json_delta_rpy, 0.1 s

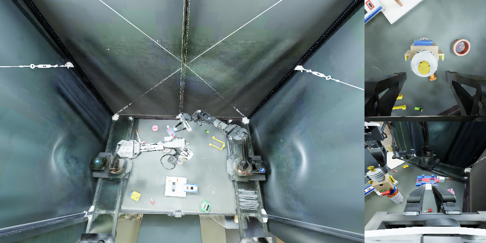R 236 37 219, -49 83 -26, 86 51 0, 15. L 60 -11 231, 0 2 -100, 59 81 2, 63. Camera -196 16 1252, 43 -2 -90, 1 -100 3

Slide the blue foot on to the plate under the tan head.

{"right": {"grip": 0.00}, "left": {"position": {"x": -0.1, "y": -0.1, "z": -1.8}}}
